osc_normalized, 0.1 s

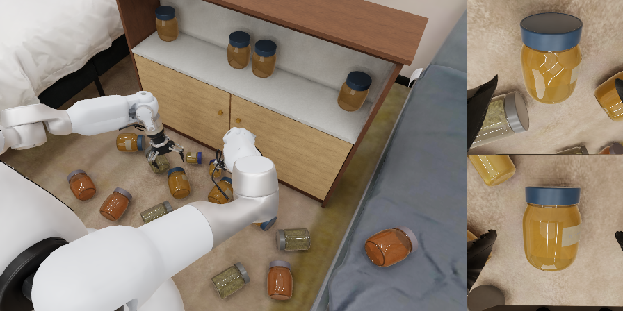R 591 -82 131, 9 17 -98, 0 -98 -17, 101. L 524 149 124, -5 -32 -95, 73 -66 18, 100. Camera 6 -415 1171, 53 29 -80, 51 -86 3

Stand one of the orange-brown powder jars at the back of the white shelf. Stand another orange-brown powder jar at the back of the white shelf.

[0.000, -0.005, -0.002, -0.006, 0.000, 0.004, -1.00, 0.001, -0.001, 0.002, 0.000, 0.000, 0.000, -0.99]
